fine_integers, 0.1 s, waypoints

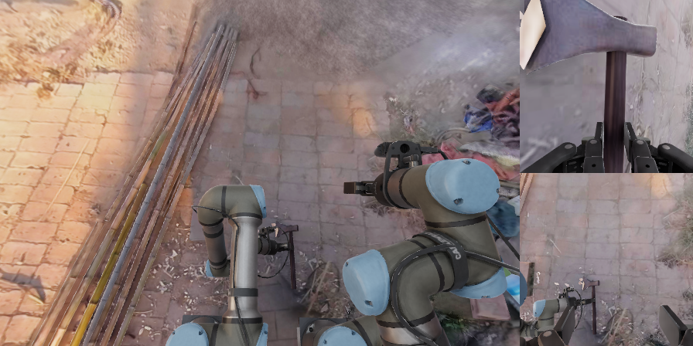R 367 -259 782, 46 1 -89, -2 -100 -2, 87. L 396 -133 54, 13 -78 -61, -1 -61 79, 25. Camera 66 9 1353, 52 2 -86, 2 -100 -1
36714,-25859,78194,-30377,304,-7374,8731,39650,-13344,5375,22263,579,1546,2479

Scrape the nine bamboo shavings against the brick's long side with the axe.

36716,-25859,78196,-30376,305,-7374,8733,39666,-6974,5466,22232,556,1596,24
